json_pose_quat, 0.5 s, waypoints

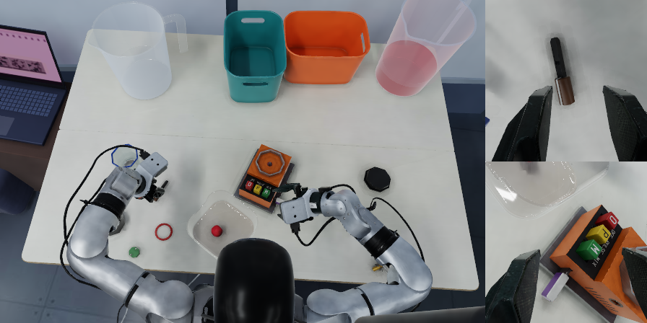R 265 -68 127, 18 72 -67, 84 25 49, 58. L 307 249 67, 25 -24 -94, -62 -78 3, 35. Camera -16 21 990, 41 1 -91, 5 -100 1
{"right": {"position": [0.265, -0.068, 0.127], "rotation": [0.120, -0.477, -0.781, -0.385], "gripper": 0.058}, "left": {"position": [0.307, 0.249, 0.067], "rotation": [0.072, 0.931, -0.320, 0.160], "gripper": 0.035}}

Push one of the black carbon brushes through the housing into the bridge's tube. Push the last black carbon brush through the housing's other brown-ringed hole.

{"right": {"position": [0.242, -0.073, 0.118], "rotation": [0.142, -0.315, -0.885, -0.312], "gripper": 0.049}, "left": {"position": [0.301, 0.263, 0.043], "rotation": [0.070, 0.964, -0.230, 0.115], "gripper": 0.034}}
